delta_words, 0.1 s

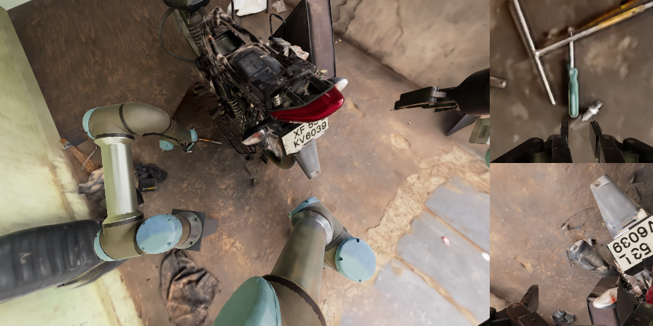R 399 338 257, 6 88 47, -99 2 10, 87. L -545 1120 556, 0 100 0, 80 0 -60, 26. Camera 1220, -5 94 33, 100 5 0

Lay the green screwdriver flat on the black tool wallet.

L right 9 down 1 away 11 ccw 2 close 1
